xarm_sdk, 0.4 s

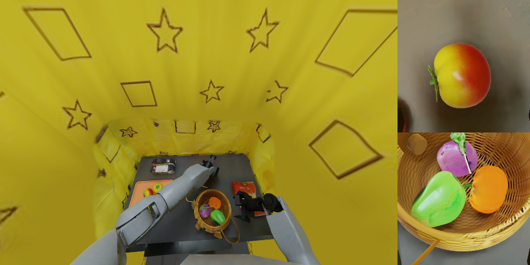R 313 -149 216, 9 61 -79, 99 -14 0, 89. L 586 -32 114, 38 -19 -91, -43 -90 1, 89. Base. Camera 158 61 985, 69 0 -73, 0 -100 0
right.set_servo_cartesian([313.1, -149.1, 215.5, -179.9, -37.8, 81.8])
right.set_gripper_position(839)
left.set_servo_cartesian([586.1, -31.5, 114.1, 179.6, -24.9, -25.2])
left.set_gripper_position(838)
base.move(0.0, 0.0, 0.0)

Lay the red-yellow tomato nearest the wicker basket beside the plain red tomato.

right.set_servo_cartesian([313.1, -149.1, 215.4, -179.9, -37.7, 81.8])
right.set_gripper_position(847)
left.set_servo_cartesian([582.6, -27.7, 118.7, 179.9, -24.7, -25.7])
left.set_gripper_position(850)
